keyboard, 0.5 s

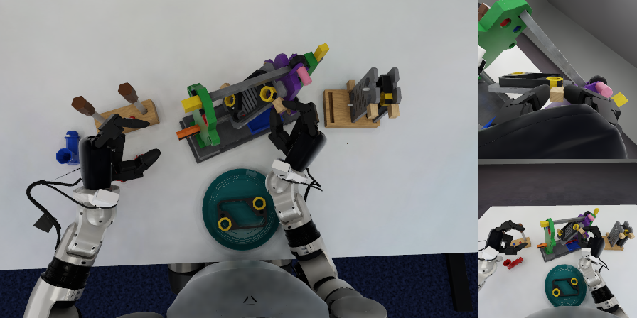R 86 542 211, -54 -4 84, 65 -66 39, 17, tips -12 69 124, -12 95 121, -48 41 56. L -152 500 137, 83 29 47, -19 -65 74, 44, tips 11 50 125, 12 103 132, 47 35 55. Camera 692, 1 98 20, 100 -1 0

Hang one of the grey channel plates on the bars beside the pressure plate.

R> d3 r1 w1 i2 l3 x17 L> z6 thumb 0 -1 0
